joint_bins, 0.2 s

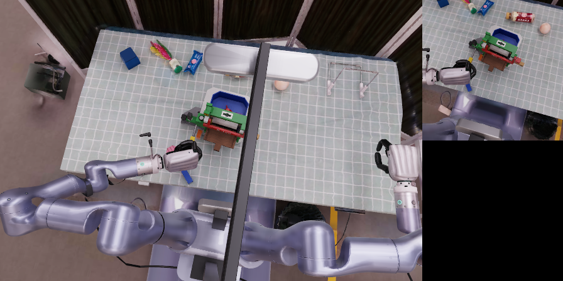R joints 9 -50 -5 -85 -88 92 19, 325 -473 271, 41 56 -72, 84 9 54, 3, tips -24 97 102, -45 102 130, -41 79 80, -55 82 68, -71 77 58. L joints -1 -65 -40 -118 -8 -35 217, 277 120 223, 69 -7 -72, -13 -99 -2, 14, tips 8 102 115, 29 111 145, 33 77 94, 46 80 80, 63 78 73. Camera 20 15 1177, 28 4 -96, 14 -99 0

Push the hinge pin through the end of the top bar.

128 128 128 128 128 128 128 10 128 128 128 128 128 128 128 128 128 128 128 128 128 128 128 121 126 124 129 130 130 120 0 128 128 128 128 128 128 128 128 128 128 128 128 128 128 128
